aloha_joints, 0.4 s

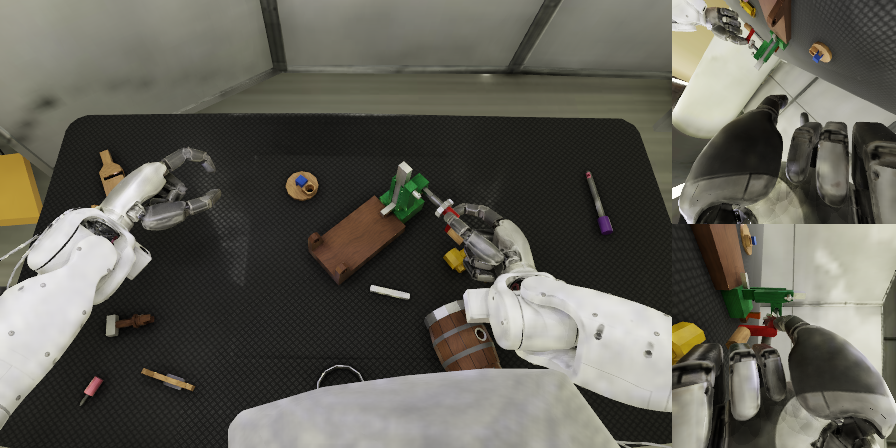R joints 72 -53 -15 100 5 -47 12, 518 -135 101, 61 77 -19, -51 57 65, 14, tips -37 -86 195, -35 -105 195, -18 -77 99, 1 -78 93, 19 -85 82. L joints 37 -56 43 77 -75 -2 13, 545 252 149, 29 -82 -49, 95 32 2, 34, tips -48 77 197, -47 119 198, -21 74 101, -1 77 95, 18 83 84. Camera 176 52 786, 42 0 -91, 1 -100 0
[0.647, -0.974, 0.748, 1.350, -1.307, -0.030, 0.230, 0.35, -0.048, 0.077, 0.197, -0.047, 0.119, 0.198, -0.021, 0.074, 0.101, -0.001, 0.077, 0.095, 0.018, 0.083, 0.084, 1.248, -0.925, -0.254, 1.750, 0.091, -0.827, 0.214, 0.15, -0.037, -0.086, 0.195, -0.035, -0.105, 0.195, -0.018, -0.077, 0.099, 0.001, -0.078, 0.093, 0.019, -0.085, 0.082]

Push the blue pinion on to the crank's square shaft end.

[0.647, -0.974, 0.748, 1.350, -1.307, -0.030, 0.230, 0.38, -0.048, 0.077, 0.197, -0.046, 0.118, 0.198, -0.021, 0.074, 0.101, -0.001, 0.077, 0.095, 0.018, 0.083, 0.084, 1.251, -0.904, -0.250, 1.732, 0.095, -0.828, 0.207, 0.00, -0.037, -0.086, 0.195, -0.035, -0.105, 0.195, -0.018, -0.077, 0.099, 0.001, -0.078, 0.093, 0.019, -0.085, 0.082]
